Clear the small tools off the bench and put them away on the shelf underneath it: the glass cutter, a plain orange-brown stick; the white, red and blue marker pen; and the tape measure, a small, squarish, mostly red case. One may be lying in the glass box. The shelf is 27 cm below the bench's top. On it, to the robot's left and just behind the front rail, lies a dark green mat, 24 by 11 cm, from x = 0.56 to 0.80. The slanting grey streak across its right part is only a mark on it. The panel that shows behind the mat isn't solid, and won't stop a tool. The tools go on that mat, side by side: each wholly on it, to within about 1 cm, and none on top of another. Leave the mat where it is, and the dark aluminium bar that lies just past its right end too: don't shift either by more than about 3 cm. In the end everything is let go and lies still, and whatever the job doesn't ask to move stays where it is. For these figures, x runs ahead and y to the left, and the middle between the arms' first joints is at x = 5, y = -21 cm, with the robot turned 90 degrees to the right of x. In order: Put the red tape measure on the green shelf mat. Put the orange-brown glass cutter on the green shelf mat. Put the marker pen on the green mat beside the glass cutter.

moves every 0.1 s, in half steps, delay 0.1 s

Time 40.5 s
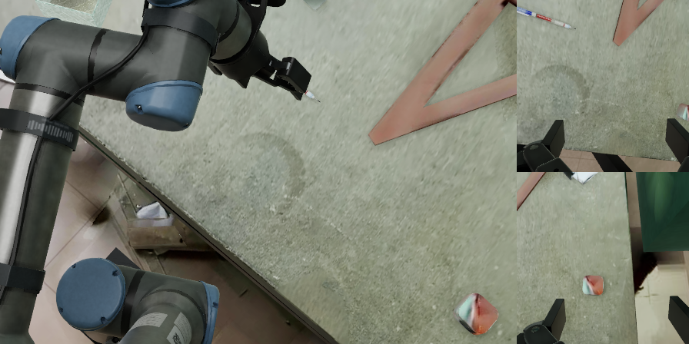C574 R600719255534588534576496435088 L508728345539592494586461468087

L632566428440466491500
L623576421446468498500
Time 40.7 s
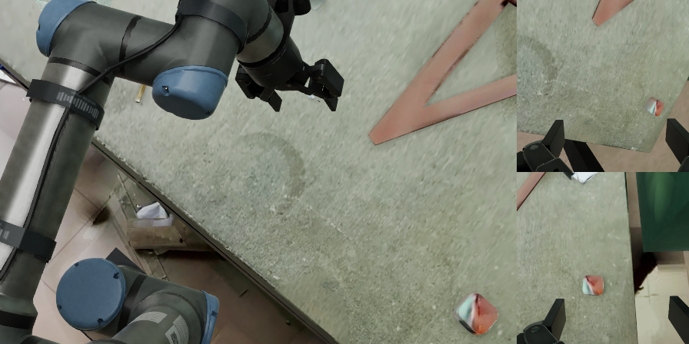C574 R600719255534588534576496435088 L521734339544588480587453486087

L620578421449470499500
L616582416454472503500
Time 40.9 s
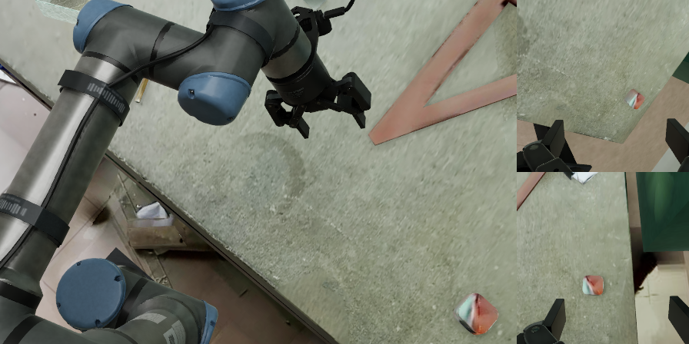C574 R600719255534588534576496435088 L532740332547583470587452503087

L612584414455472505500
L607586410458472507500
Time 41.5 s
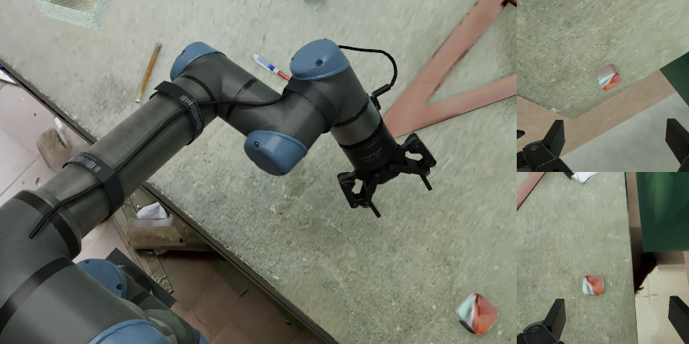C574 R600719255534588534576496435088 L562763308552571453584466543087

L599592407464476513500
L599590407464476513500
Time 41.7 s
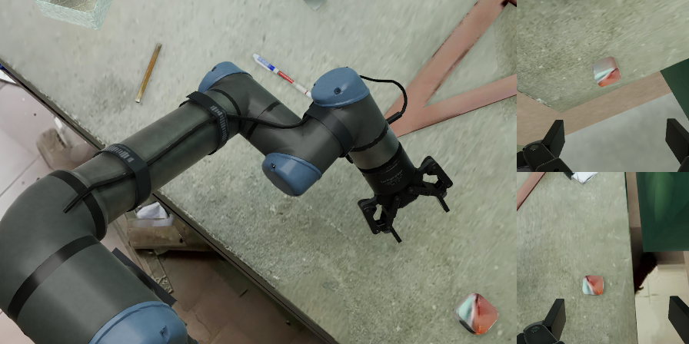C574 R600719255534588534576496435088 L571771300553567449582475552087

L599590407465476511500
L586580420469480511500
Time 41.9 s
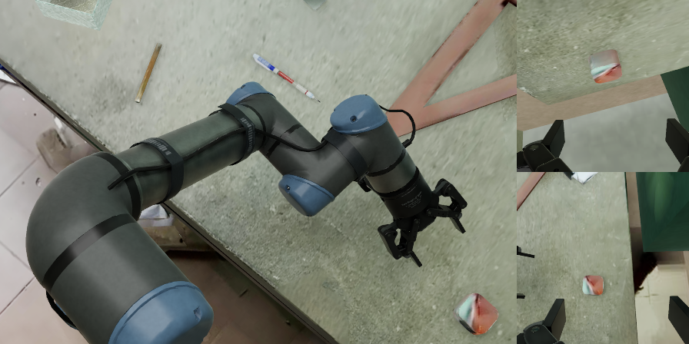C574 R600719255534588534576496435088 L580779291555564446578484561087

L573570429473482509500
L550546454482488508500
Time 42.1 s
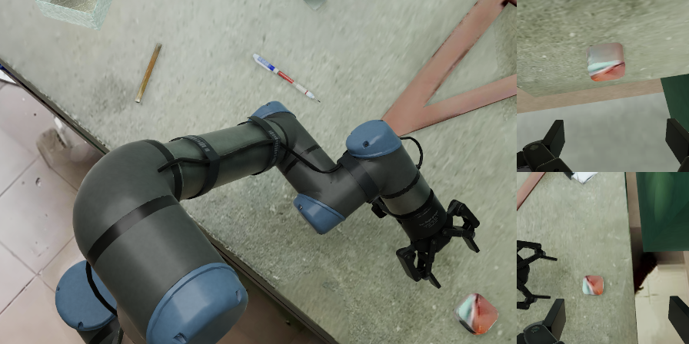C574 R600719255534588534576496435088 L588787284557560443574493567087

L535530469489492504500
L515512487495496503500
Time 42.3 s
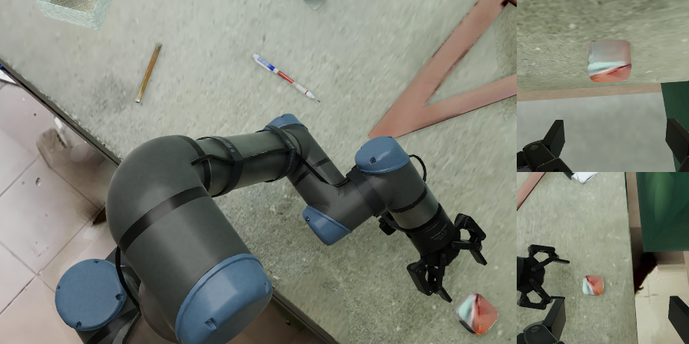C574 R600719255534588534576496435088 L592791280557558442572499570087

L506506494
hold
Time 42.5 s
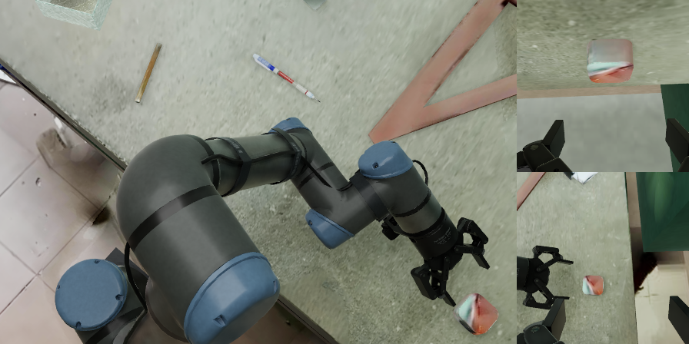C574 R600719255534588534576496435088 L593792279558558442571500571087

hold
hold
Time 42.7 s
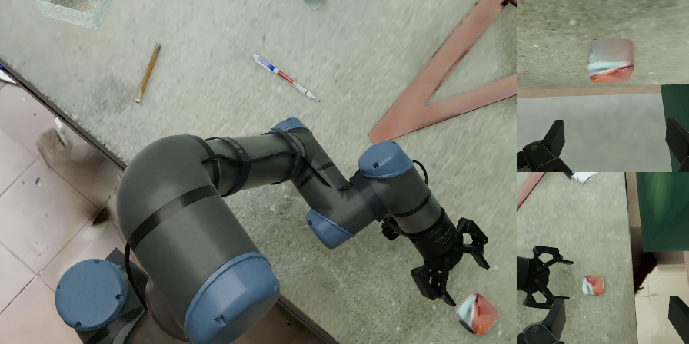C574 R600719255534588534576496435088 L593792279558557442571501571087

hold
L505508497
L508518493
L516542484500498500500
L519558478
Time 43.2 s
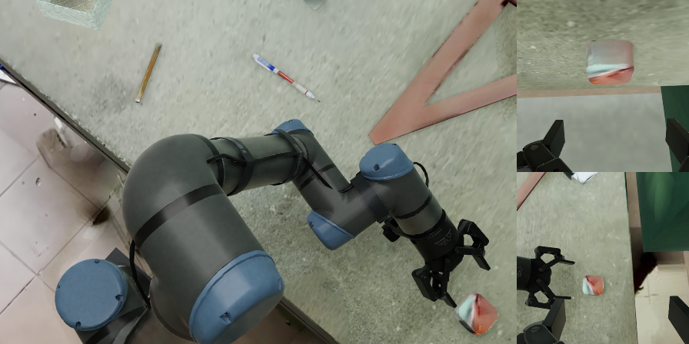C574 R600719255534588534576496435088 L594794278558557442571500571087

L522564474500496500500
L519558478
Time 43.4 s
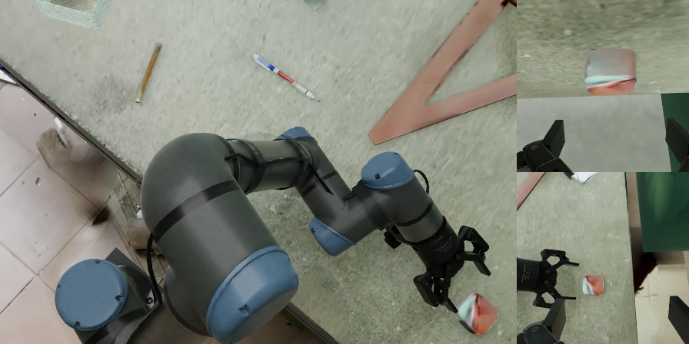C574 R600719255534588534576496435088 L596799276558557442570500571087

L519550480
L517546481
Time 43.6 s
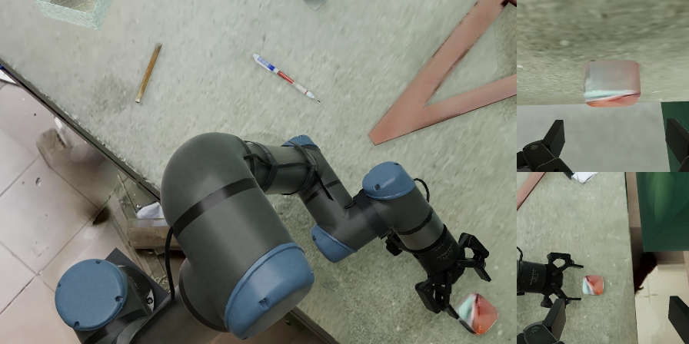C574 R600719255534588534576496435088 L598804274559557443569500572087

L516544484
L516544484
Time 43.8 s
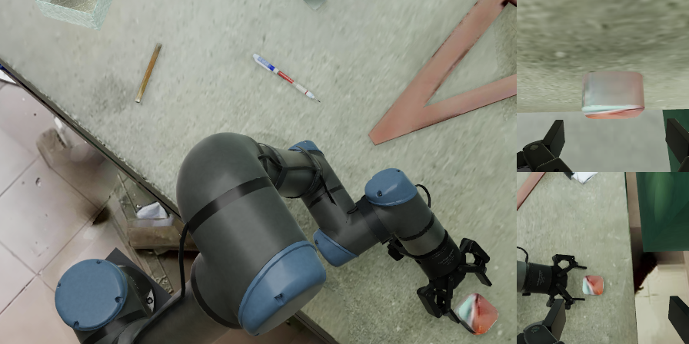C574 R600719255534588534576496435088 L599808272559557443569500572087

L514538488
L511530487
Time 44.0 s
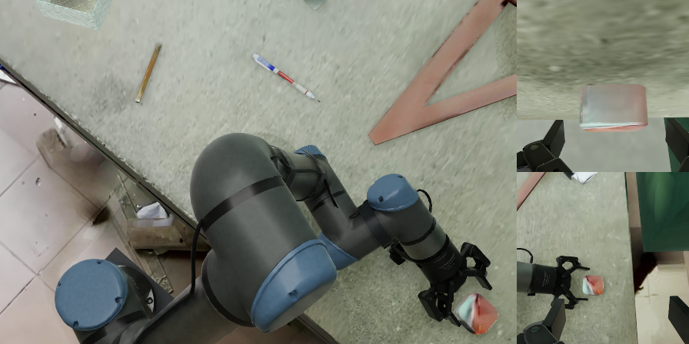C574 R600719255534588534576496435088 L601812271559557443569500572087

L506516494500500500460
L503508496500500500460
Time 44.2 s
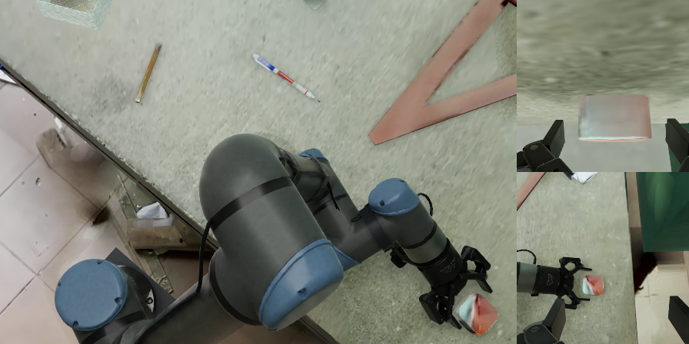C574 R600719255534588534576496435088 L602815270559557443569500572087

L500502500500500500460
L500502500500500500460
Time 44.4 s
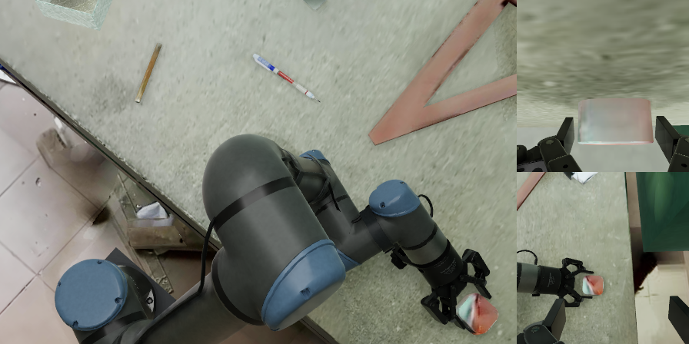C574 R600719255534588534576496435088 L602815270559557443569500572067

L500502500500500500460
L500502500500500500460
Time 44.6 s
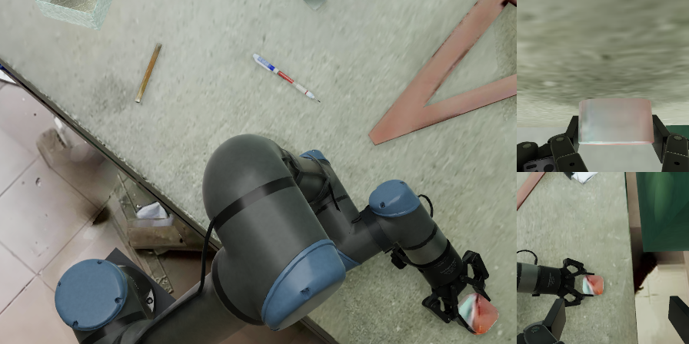C574 R600719255534588534576496435088 L602815270559557443569500572061

L500492500500500500460
L500482500
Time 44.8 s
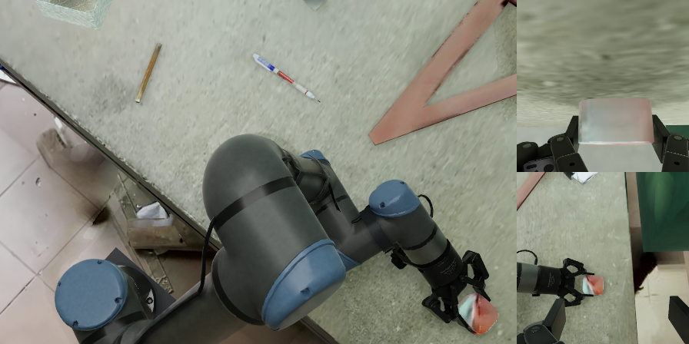C574 R600719255534588534576496435088 L602815270559557443569500572061

L500456500
L500434500
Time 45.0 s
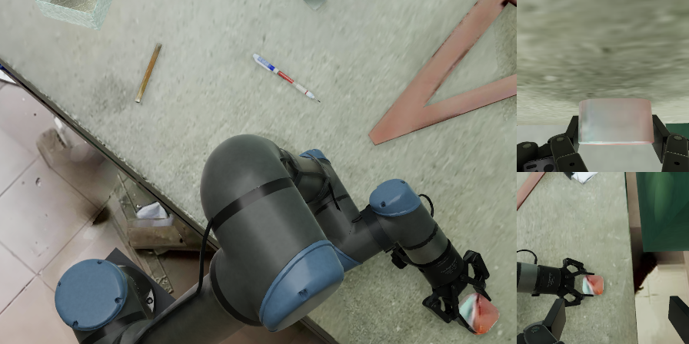C574 R600719255534588534576496435088 L602813270559557443569501572061

L500420500
L498420501
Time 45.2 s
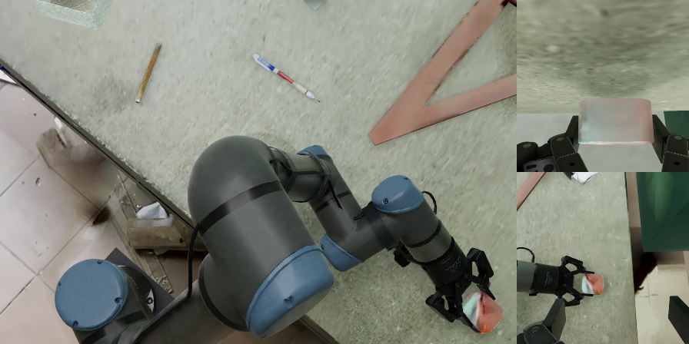C574 R600719255534588534576496435088 L602807270559557443569500572061

L498440501
L500456500
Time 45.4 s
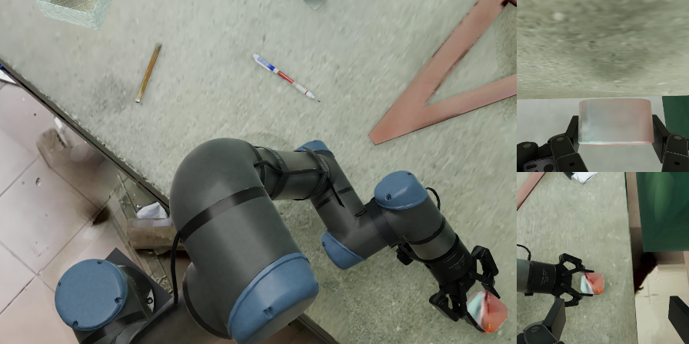C574 R600719255534588534576496435088 L602801270559557443570501572061

L501480502
L501488502
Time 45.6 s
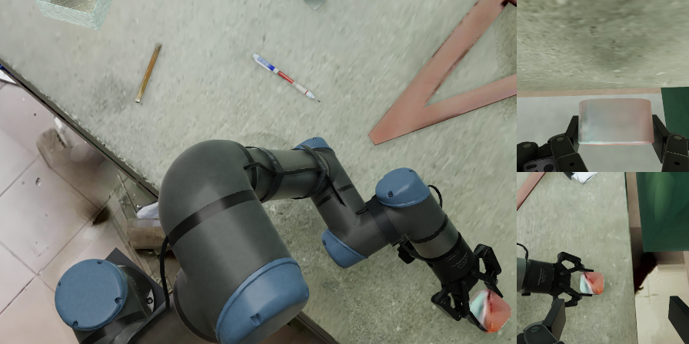C574 R600719255534588534576496435088 L602797270559557443570501572061

L501496502
L501496502
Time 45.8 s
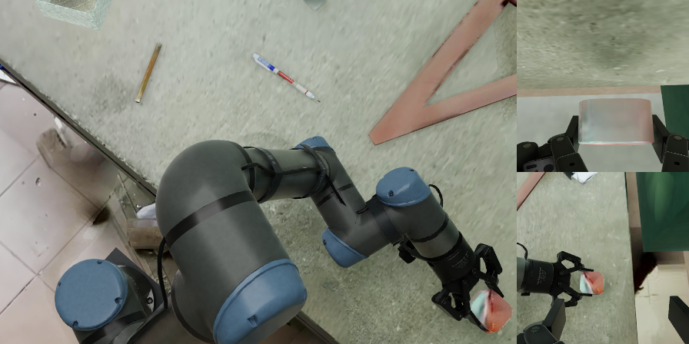C574 R600719255534588534576496435088 L602797270559557443570501572061

L501496502
hold
hold
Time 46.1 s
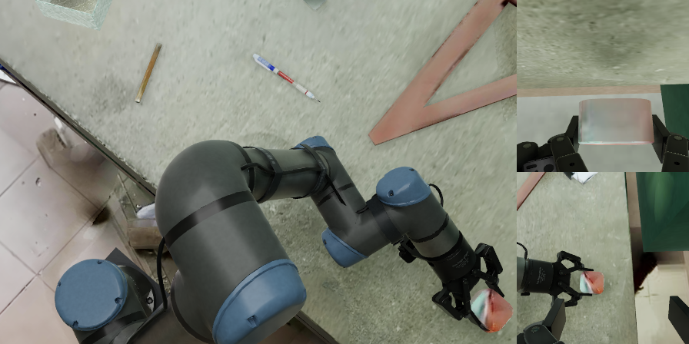C574 R600719255534588534576496435088 L602797270559557443569500572061

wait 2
L489500504500498500490
L476498511499496503490
L442496528498490505490
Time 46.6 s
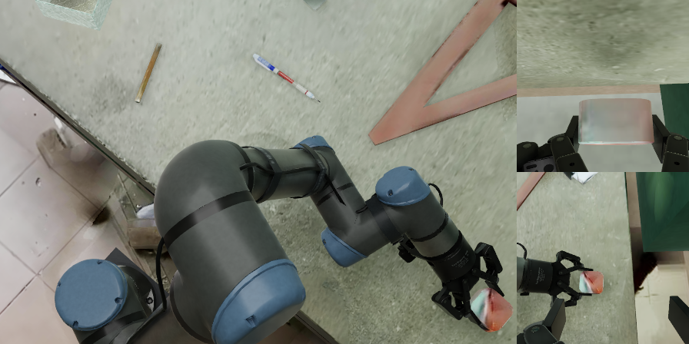C574 R600719255534588534576496435087 L601796271559557443569500572061

L418494542498488508490
L382494560494482510490
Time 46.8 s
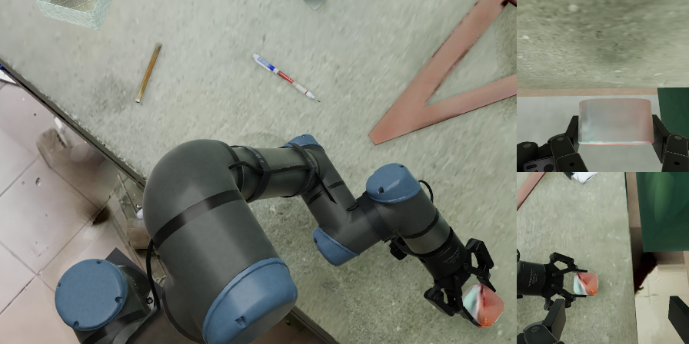C574 R600719255534588534576496435087 L596796273560558445567502574061

L364492568493480513490
L352490575493476513490
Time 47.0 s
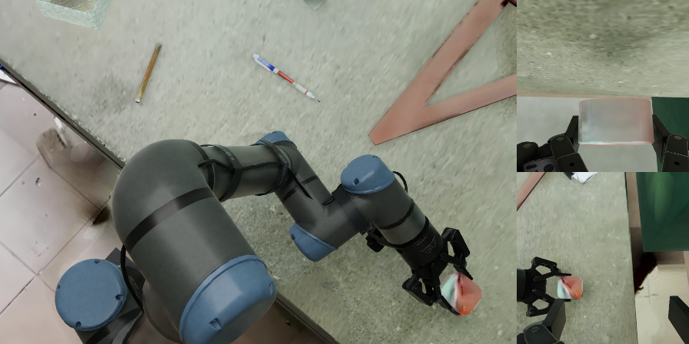C574 R600719255534588534576496435087 L585795279561559447562505578061

L352488575495478512490
L352490575493478513490
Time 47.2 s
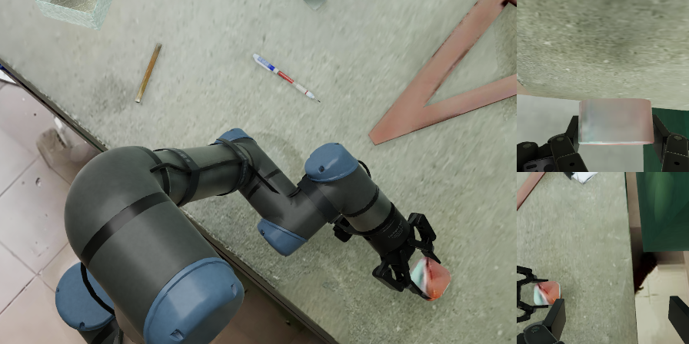C574 R600719255534588534576496435087 L572794286562561451556509582061

L352490575493478513490
L352490575493478513490
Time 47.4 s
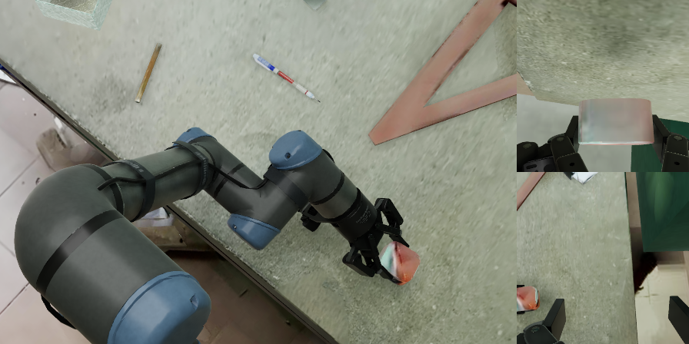C574 R600719255534588534576496435087 L558793293563562454550513586061

L350490576493476513490
L352490575493478513490
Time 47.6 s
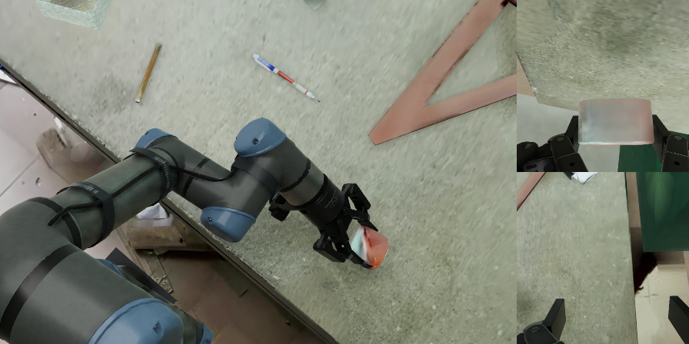C574 R600719255534588534576496435087 L545792300564564457543517589061

L351492573493476513490
L351492573495478512490
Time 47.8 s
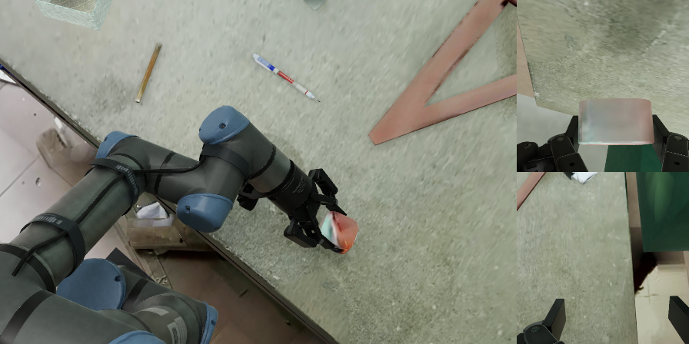C574 R600719255534588534576496435087 L531791306564566460536520591061

L350494571495476512490
L350494571497476511490
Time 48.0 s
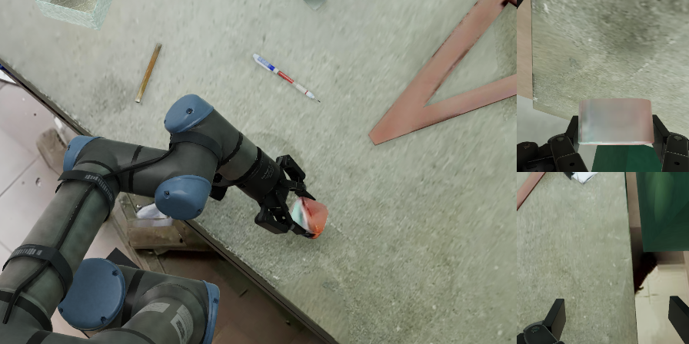C574 R600719255534588534576496435087 L518790313564567464528523593061

L350494571497474511490
L348494568498472508490
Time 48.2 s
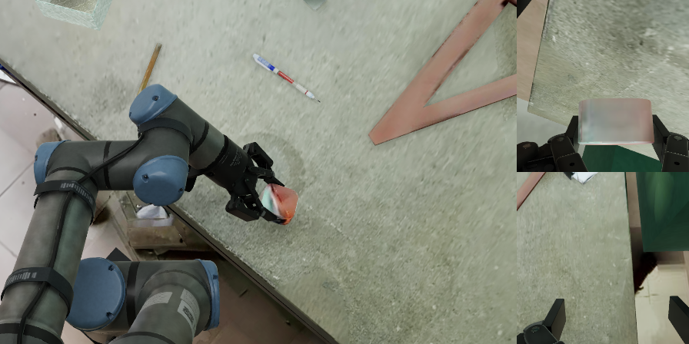C574 R600719255534588534576496435087 L504790320565569468520525595061

L347494566498472508490
L346496564499470507490
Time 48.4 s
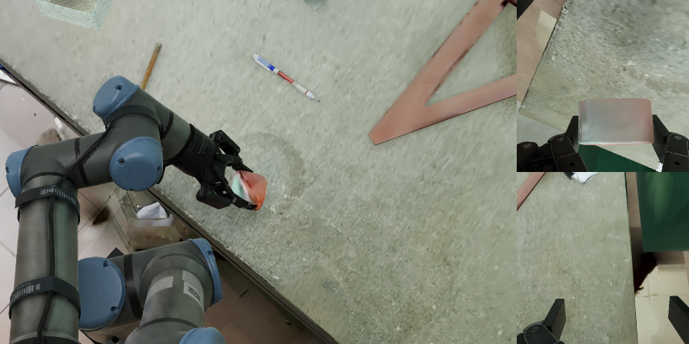C574 R600719255534588534576496435087 L490789326565571473511526596061

L346496564500470509490
L345500560503468505490
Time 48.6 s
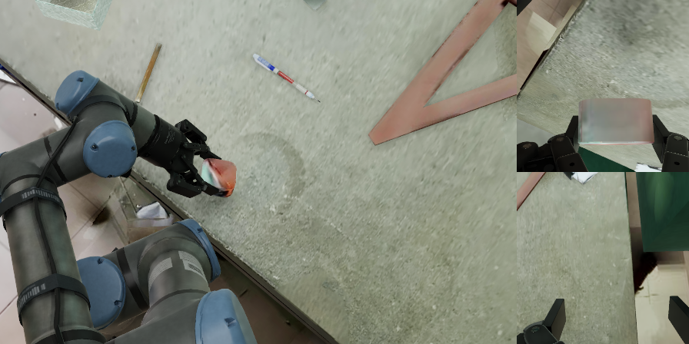C574 R600719255534588534576496435087 L476789332566573480501526597061

L343500556505466504490
L340504551508464502490
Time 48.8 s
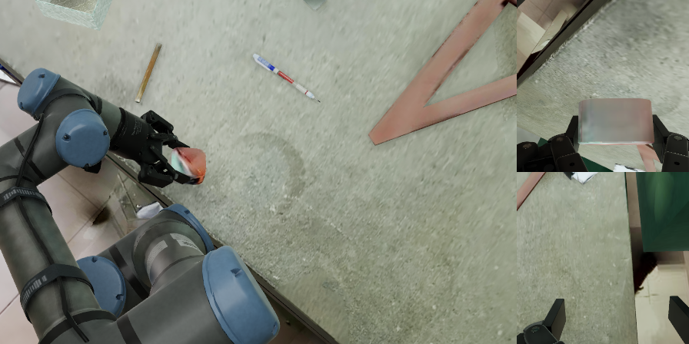C574 R600719255534588534576496435087 L462788337566574487491525597061

L339504549508462502490
L337508544513460499490
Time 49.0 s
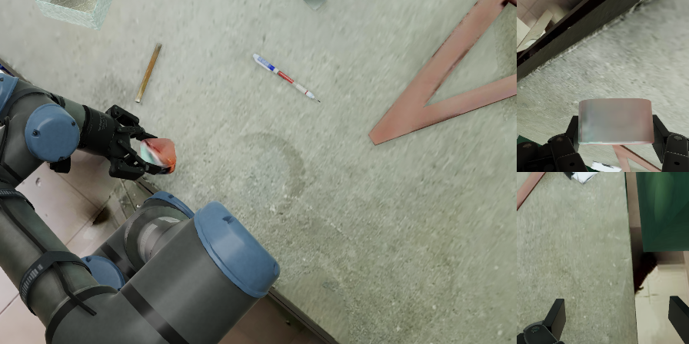C574 R600719255534588534576496435087 L448789342566575497480522595061

L339510540515458498490
L337516537519456496490
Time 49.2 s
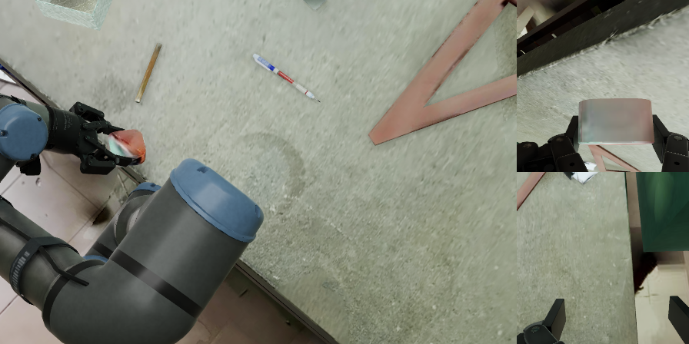C574 R600719255534588534576496435087 L433789346566575508468518593061

L336518535519454496490
L342536537519456496490
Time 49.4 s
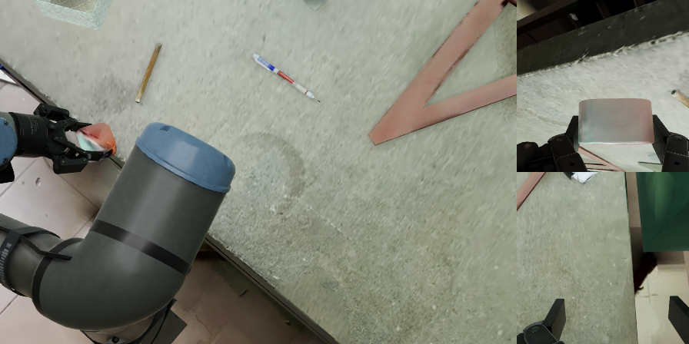C574 R600719255534588534576496435087 L419791349564573522455513588061

L348552540519458496490
L369586544516466496490
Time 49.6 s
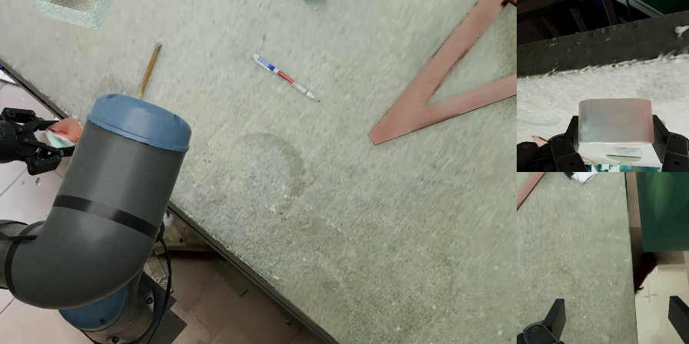C574 R600719255534588534576496435087 L404794353561571535443508582061

L380604545516472496490
L411630546513480495490
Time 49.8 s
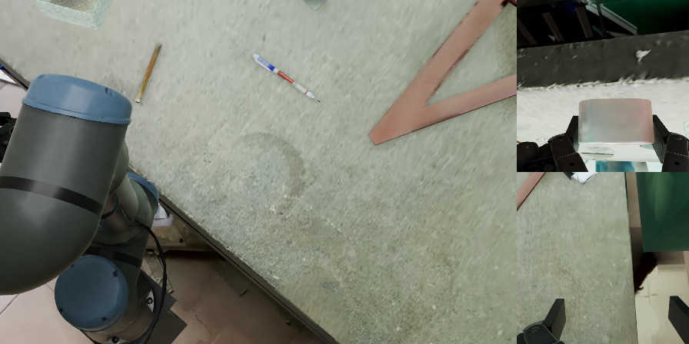C574 R600719255534588534576496435087 L392801357557569545435505576061

L429642545510484494490
L445652545509488495490
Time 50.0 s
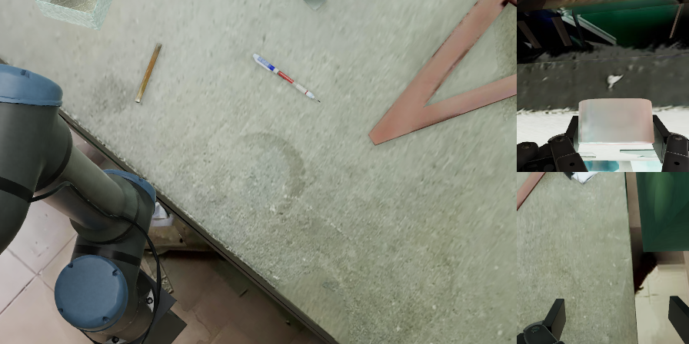C574 R600719255534588534576496435087 L383813361555566551430502572061

L449654545508492493490
L452654545509492495490
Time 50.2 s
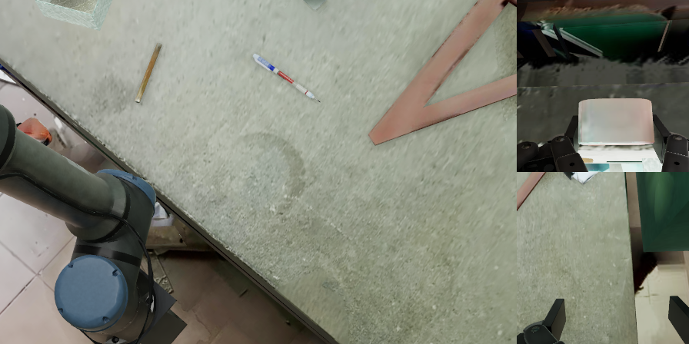C574 R600719255534588534576496435087 L378827365554564555428501569061

L452652545508492493490
L469646554507492496490
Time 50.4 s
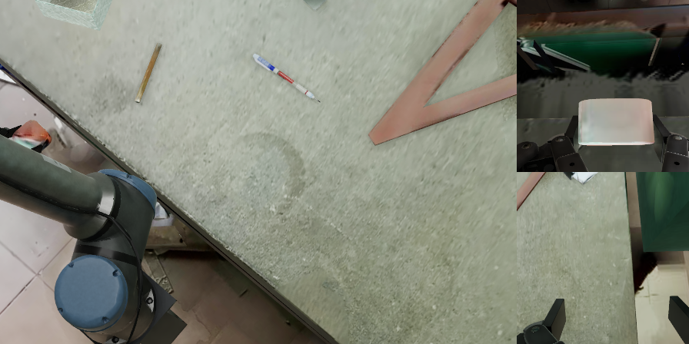C574 R600719255534588534576496435087 L373840369554561558426501568061

L484640564506494494490
L516614578505496497490
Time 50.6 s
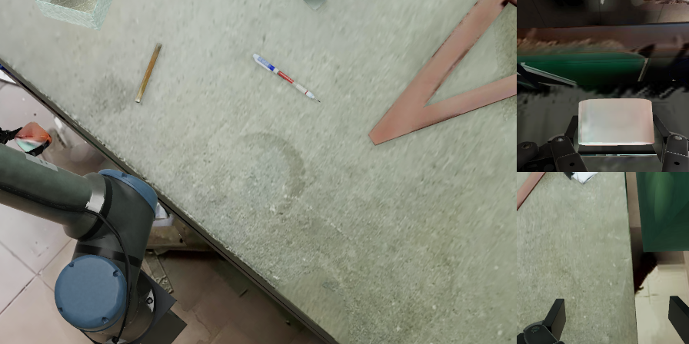C574 R600719255534588534576496435087 L370853374553559561425500566061

L535592582
L561562587
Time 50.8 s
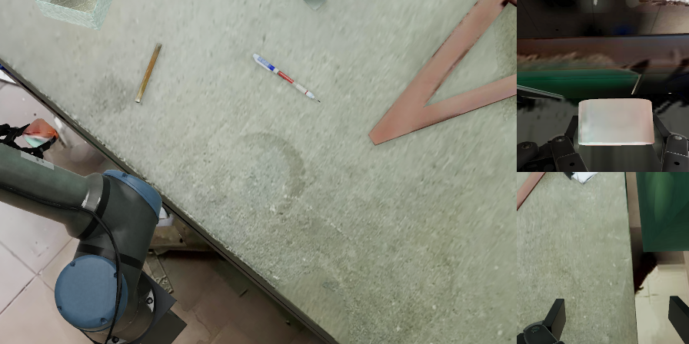C574 R600719255534588534576496435087 L371863381553558562424499565061

L570550587
L581540590
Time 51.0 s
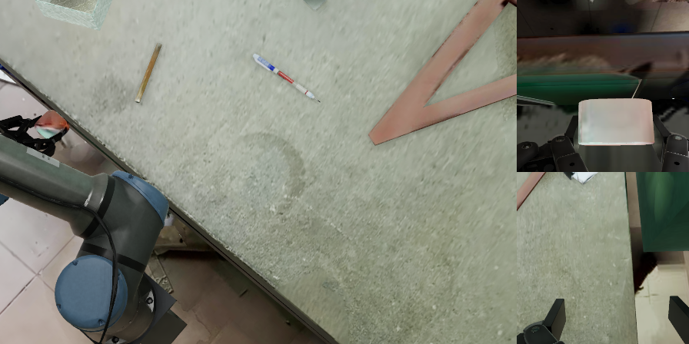C574 R600719255534588534576496435087 L376869389552558562424499565061

L580538588
L575534584
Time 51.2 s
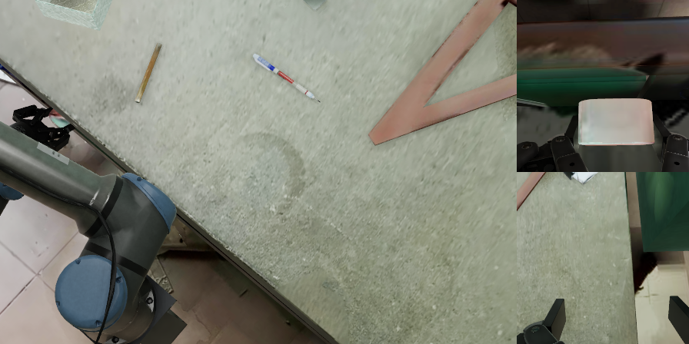C574 R600719255534588534576496435087 L383872397552558562424499565061

L570532575
L550528552
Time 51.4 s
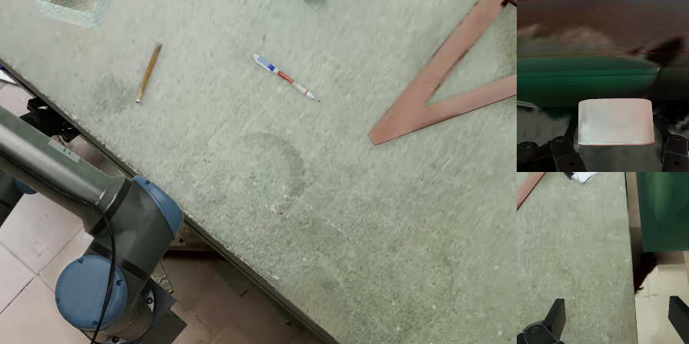C574 R600719255534588534576496435087 L389875405552558562424499565061

L535526533
L516522512
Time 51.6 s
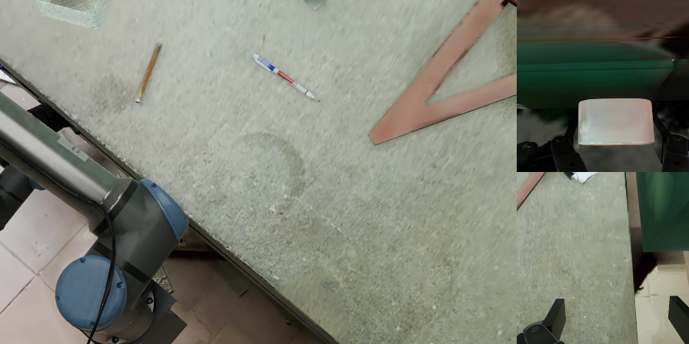C574 R600719255534588534576496435087 L393877409553558562424499565061

L510518506
L506512499
